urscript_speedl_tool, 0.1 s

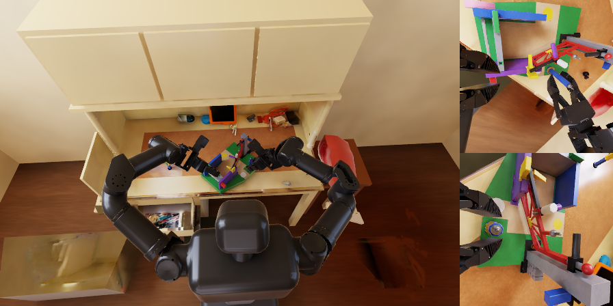R 98 1164 695, -43 84 32, 60 0 80, 36. L -82 1085 601, 65 76 0, 55 -46 -70, 17. Camera 1249, -1 83 55, 100 1 0

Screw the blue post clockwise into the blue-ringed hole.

speedl(in_tool([0.006, -0.002, 0.004, 0.32, -0.37, -0.53]), a=5) # right
rq_move(157) # right
speedl(in_tool([0.000, 0.000, 0.000, 0.00, 0.00, 0.00]), a=5) # left
rq_move(208) # left
